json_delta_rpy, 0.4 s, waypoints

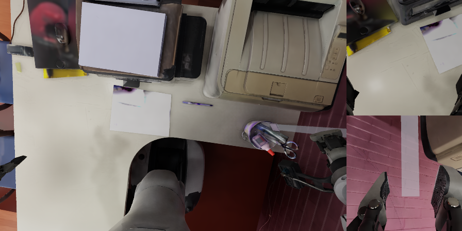R 342 -442 335, 25 -38 -89, 83 55 -1, 53. L 259 446 359, 76 -33 -55, -40 -92 -1, 121. Camera 438 -35 747, -14 3 -99, 8 -100 -5

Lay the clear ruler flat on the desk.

{"right": {"position": {"x": 20.9, "y": -36.3, "z": -20.0}, "rotation": {"roll": -11.5, "pitch": -6.5, "yaw": 1.1}, "grip": 0.45}}
